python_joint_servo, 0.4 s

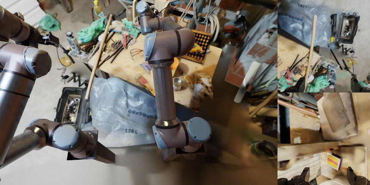R joints 95 -37 64 -147 -115 -54, 892 -195 101, 51 -36 -78, -63 47 -62, 74. L joints 73 -126 112 -102 -82 -15, 372 371 426, 47 1 -88, 0 100 1, 87. Camera -177 -30 962, 47 -1 -89, -5 -100 -2
right.servo_j([1.666, -0.649, 1.116, -2.570, -2.000, -0.939])
right.gripper.move(0.074)
left.servo_j([1.276, -2.199, 1.959, -1.783, -1.423, -0.255])
left.gripper.move(0.087)

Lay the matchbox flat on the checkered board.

right.servo_j([1.648, -0.574, 1.010, -2.577, -2.007, -0.945])
left.gripper.move(0.088)
